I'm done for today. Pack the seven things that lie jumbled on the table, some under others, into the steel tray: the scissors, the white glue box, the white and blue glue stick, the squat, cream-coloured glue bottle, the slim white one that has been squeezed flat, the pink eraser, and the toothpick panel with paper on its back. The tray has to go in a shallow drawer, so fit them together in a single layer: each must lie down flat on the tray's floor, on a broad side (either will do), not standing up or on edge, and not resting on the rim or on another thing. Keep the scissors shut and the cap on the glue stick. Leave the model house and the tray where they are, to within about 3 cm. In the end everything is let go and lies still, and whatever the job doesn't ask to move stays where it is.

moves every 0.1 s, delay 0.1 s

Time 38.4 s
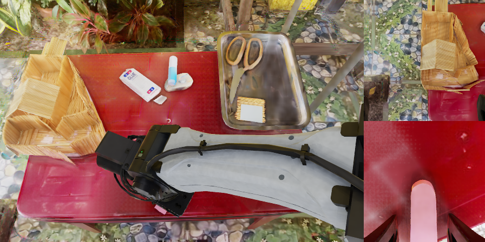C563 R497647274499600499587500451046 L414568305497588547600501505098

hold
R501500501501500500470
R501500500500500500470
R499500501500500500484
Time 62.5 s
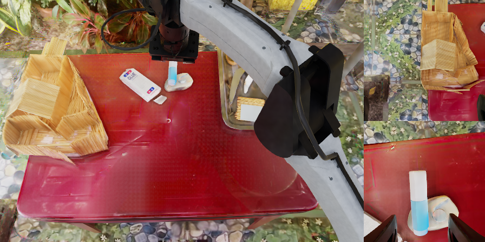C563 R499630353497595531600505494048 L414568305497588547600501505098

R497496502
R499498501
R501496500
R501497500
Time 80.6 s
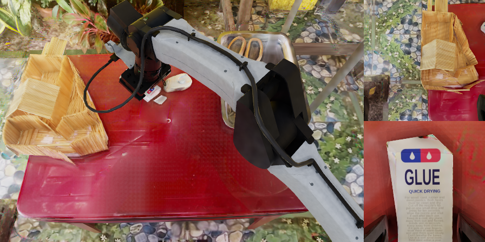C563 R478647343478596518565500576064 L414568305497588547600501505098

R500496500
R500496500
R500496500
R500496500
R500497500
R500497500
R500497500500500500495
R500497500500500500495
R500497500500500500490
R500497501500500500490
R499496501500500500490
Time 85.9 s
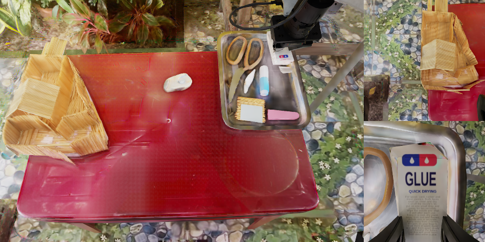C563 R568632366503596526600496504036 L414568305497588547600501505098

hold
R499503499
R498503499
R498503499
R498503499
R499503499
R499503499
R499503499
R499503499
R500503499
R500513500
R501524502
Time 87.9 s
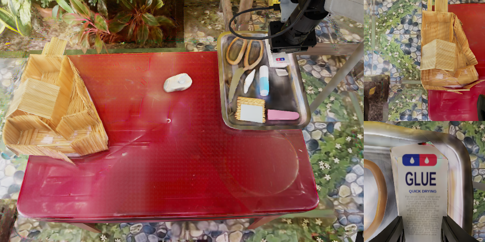C563 R568638368503595531600496504035 L414568305497588547600501505098

R501519496496500499500
R501518495496500499500
R501518495496500499500
R501516495496500499500
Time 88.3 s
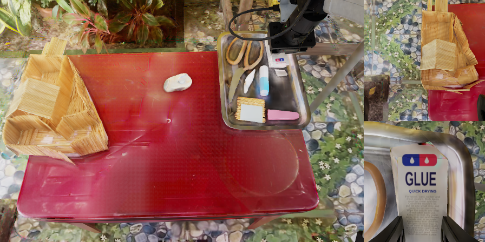C563 R568639368503595531600496504035 L414568305497588547600501505098

R501515495496500500500
R500510496497500500500
R500510496497500500500
R500510496
R501510496
R501510496
R501509496
R501509496
R501510496
R501510496
R501509496
R501505495
R501502493497501499500
R500502493497501499500
R500502493497501500500
R501502493497501500500
R501502494497501500500
R501502494
R501502493497501500500
R501502494
R501502495
R501501495
R501501495
R500501495
R500501495
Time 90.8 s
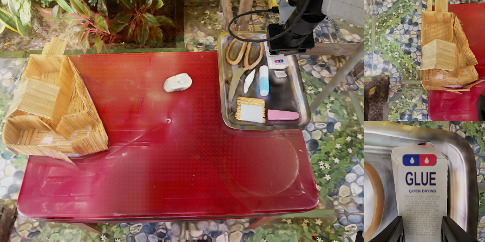C563 R568640368503595530600496503035 L414568305497588547600501505098

R501501495
R501501495
R501501496
R500501496
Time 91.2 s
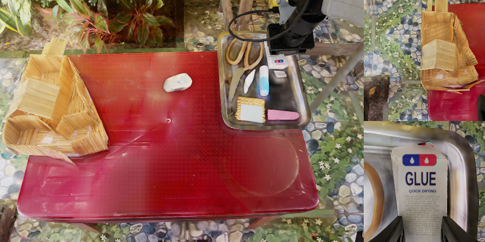C563 R569640368503595530600496502035 L414568305497588547600501505098

R500501496
R500501496
R501501497
R501501497
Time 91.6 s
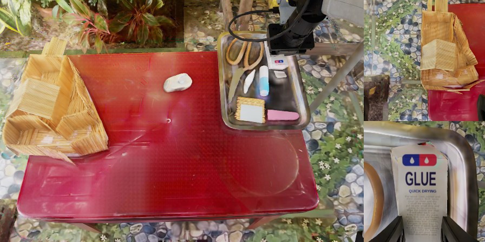C563 R569640368503596529600497502035 L414568305497588547600501505098

R500501497
R500501497
R500501498
R501501498
R500501498
R500501498
R500501498
R500501498
hold
R500501498
R501501498
R501501498499499499514
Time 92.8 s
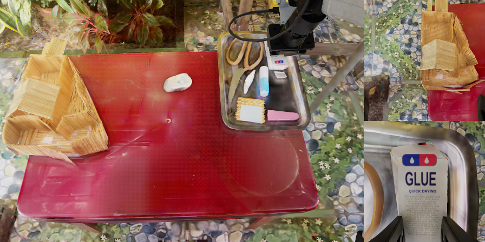C563 R569640368503596529600497502035 L414568305497588547600501505098

R500501498500499499509
hold
R499490518508501501500
R499489522510502501500
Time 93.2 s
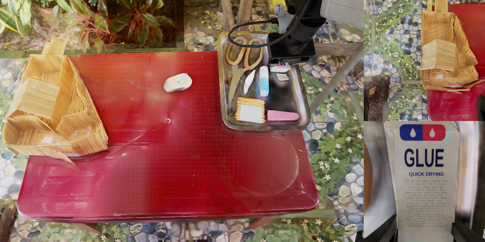C563 R569644361503598520600496504045 L414568305497588547600501505098

R498489521510501501500
R498489520509501501500
R499484520509501501500
R499479518508501501500
R498469515507501501500
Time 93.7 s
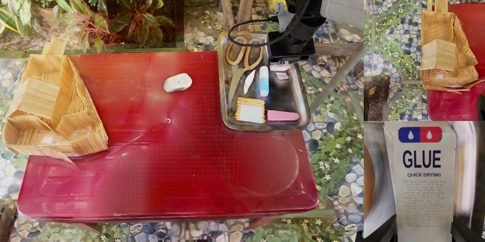C563 R569642364503597523600496504045 L414568305497588547600501505098

R498462511505501501500
R495458505503503501500
R491457500502506502500
R479465493499513505500
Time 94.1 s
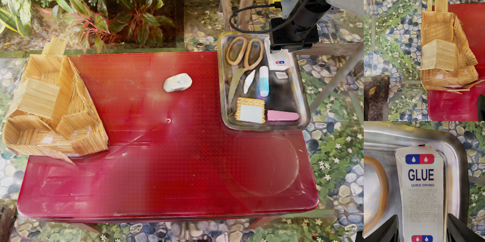C563 R569633367503596526600496502044 L414568305497588547600501505098

R465473488498518508500
R445480483496527511505
R433488478494534514505
R423492476491542516510
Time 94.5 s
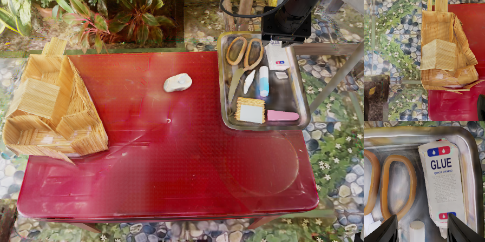C563 R556627364501597523598503482049 L414568305497588547600501505098

R419497473489548517507
R418500471486552517510
R419500468484555516507
R424503468485554516510
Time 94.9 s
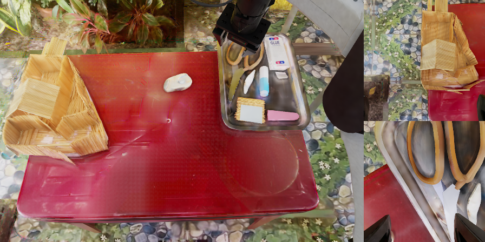C563 R528627358493599516580515442062 L414568305497588547600501505098

R429506467485552515507
R443511468486545513500
R450512476489539512500
R465512482491530509500
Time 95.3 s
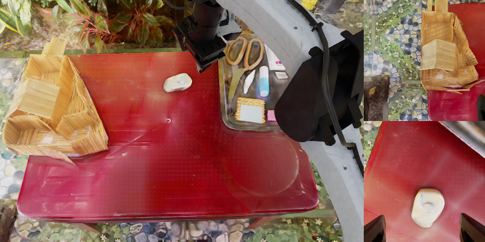C563 R508630350486599509547515413068 L414568305497588547600501505098

R475510490493523507500
R485509494495514505500
R490504497497508503500
R492498497499504503500
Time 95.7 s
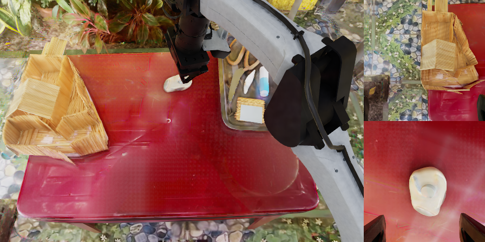C563 R503634348484598507531512406068 L414568305497588547600501505098

R493497498500502503500
R493498497
R494496496
R494491498
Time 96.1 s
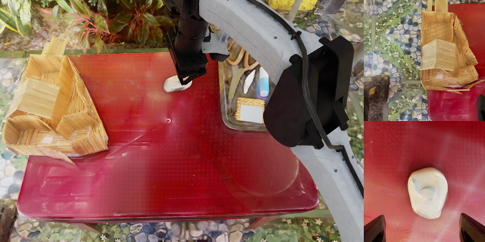C563 R503636348483598506528511405068 L414568305497588547600501505098

R495490498
R496489499
R498489501
R499490501
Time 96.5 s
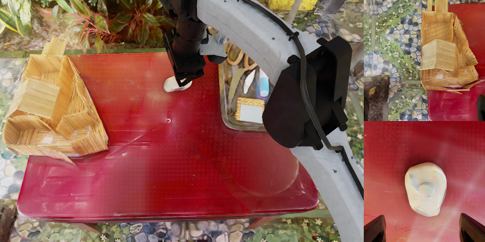C563 R501636347482598506528511405068 L414568305497588547600501505098

R500492501
R501496501
hold
hold
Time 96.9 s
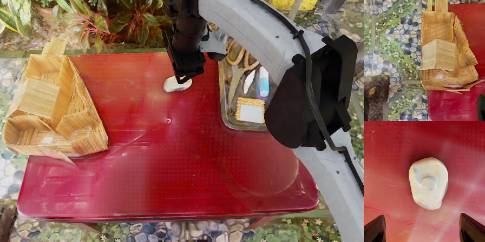C563 R501633347481598507528513405068 L414568305497588547600501505098

hold
R501502500
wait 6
R501515500498500498500
R502528500496500496500
R502536500495501496500
R503544498494500495500
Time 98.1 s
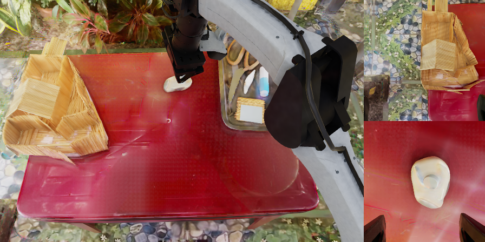C563 R501633348481598508528513405068 L414568305497588547600501505098

R505542496493500495500
R504536497495500496500
R503530498496500497500
R502526499497500497500
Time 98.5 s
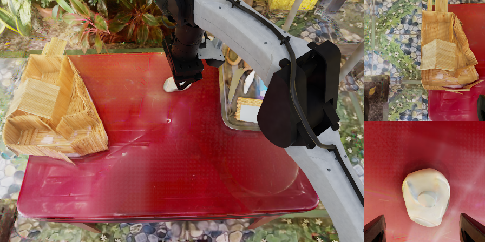C563 R501641347483598504529509405068 L414568305497588547600501505098

R503524499497500497500
R503524499497500497500
R503521499498500498500
R502519499
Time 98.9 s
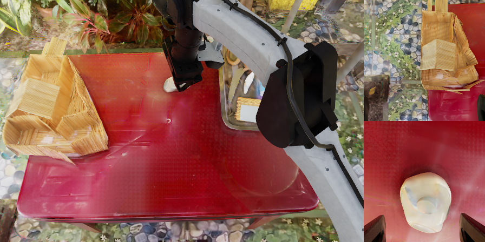C563 R501642347483599504529508405068 L414568305497588547600501505098

R503518499498500498500
R502512500
R501510500
R502510500
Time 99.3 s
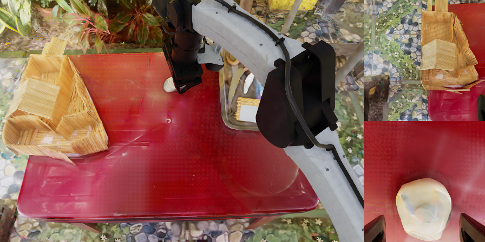C563 R501644347484599503529508404068 L414568305497588547600501505098

R502510499
R502508499
R502505499
R502501500
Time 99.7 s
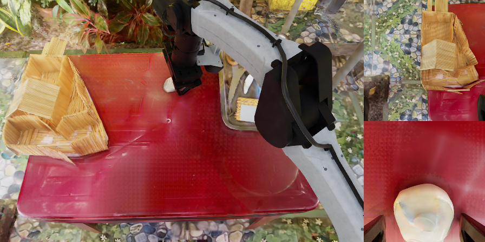C563 R501647347484599502529507404068 L414568305497588547600501505098

R502501500
R502501500
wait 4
R501501499500500499461
R501501499500500499461
R500501500500500500480
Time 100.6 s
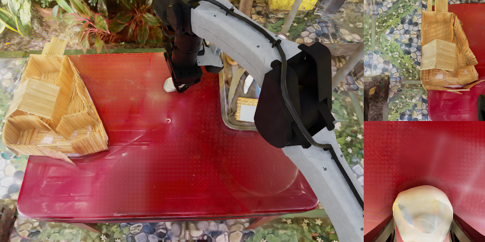C563 R502647347485599502529506404046 L414568305497588547600501505098

R500500501500500500489
R500500501500500500489
R499500500500500500489
R499494500
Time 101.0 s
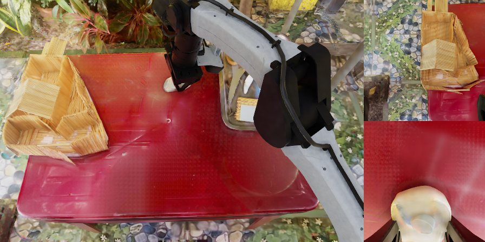C563 R502647347485599502529506404042 L414568305497588547600501505098

R500489500
R500476501502501502490
R500464499503501503490
R504452498504498503490
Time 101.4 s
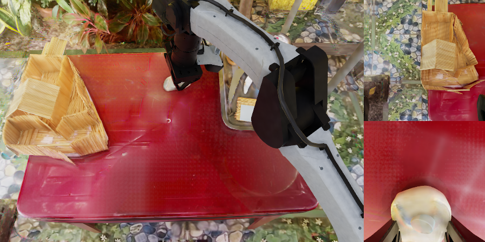C563 R502647347486599502529506404042 L414568305497588547600501505098

R508438497506496504490
R520432496505489502490
R530433495504483500490
R548449494501474497490
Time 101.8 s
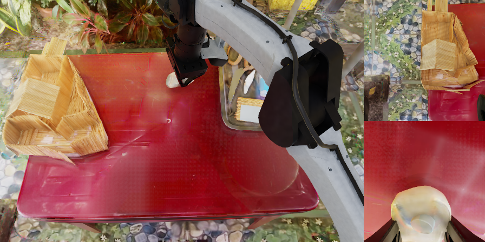C563 R505638346486599502535507406042 L414568305497588547600501505098

R562464490499467494490
R573472485498459494490
R577473485500454496490
R576472488503450499490
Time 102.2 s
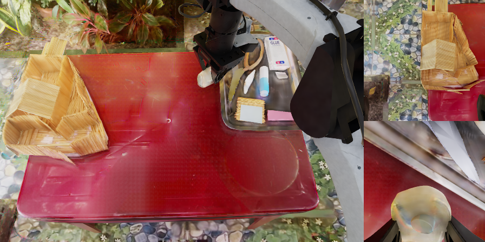C563 R526634343495600492560497420042 L414568305497588547600501505098

R573472492505448502490
R568477496505449503490
R564483497504450503490
R553491497503456503490
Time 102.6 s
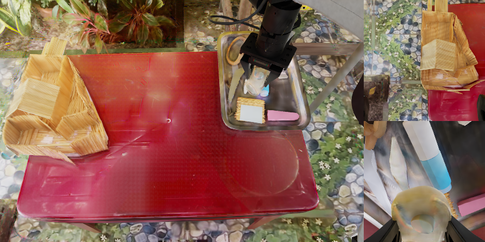C563 R552632338501599487588493454042 L414568305497588547600501505098

R543495497503461502490
R528494500504471503490
R516491502506478503490
R505485505507486503490
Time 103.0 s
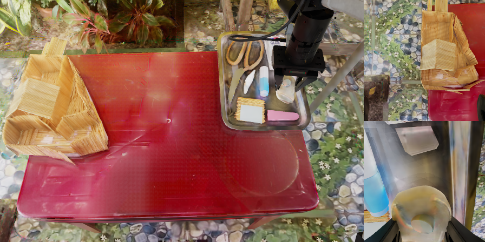C563 R568637335506598483599492488042 L414568305497588547600501505098

R500481505507492503490
R498480506507496503490
R497479505507498503490
R497479504507499503490
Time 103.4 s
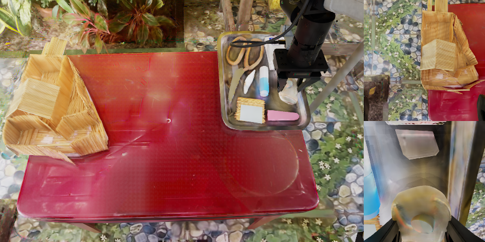C563 R569637336506599484600493494042 L414568305497588547600501505098

R497479503506499503490
R497482503505500503490
R497489501503500502490
R497497500
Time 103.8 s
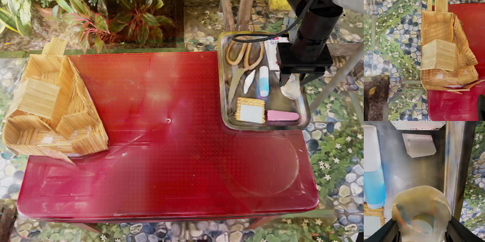C563 R569632337505599490600494495042 L414568305497588547600501505098

R498501499
hold
hold
hold
hold
